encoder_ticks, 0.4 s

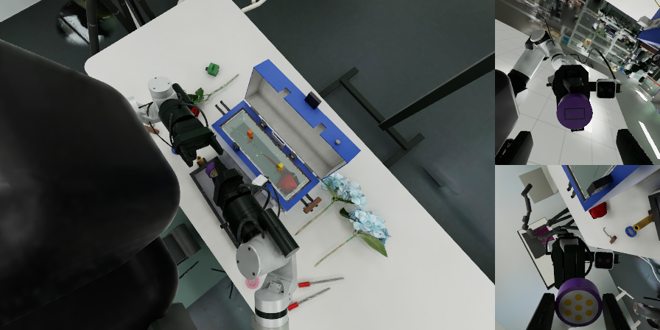R joints -19 -51 32 -133 -83 42 -23, 200 11 304, 4 92 -38, -45 -32 -83, 45. L joints -2 25 -5 -97 126 83 -12, 201 75 295, 3 -98 19, 89 -6 -45, 82. Camera 202 -124 894, 12 18 -98, 82 -58 0
1829,1471,2416,536,1102,2521,1784,45,2021,2337,1994,944,3481,2992,1914,82

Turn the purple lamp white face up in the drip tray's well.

1822,1465,2407,518,1109,2527,1809,36,2027,2345,2001,928,3485,2992,1907,82
